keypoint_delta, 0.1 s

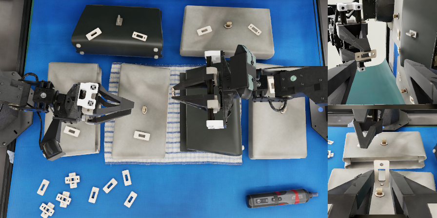R 23 574 158, -98 22 1, 0 -1 100, 14. L -82 582 124, 97 22 -10, -22 98 -2, 52. Camera 778, -1 98 21, 100 1 0

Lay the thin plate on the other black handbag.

R520485489516544509515545481 L470491479464545478497546479
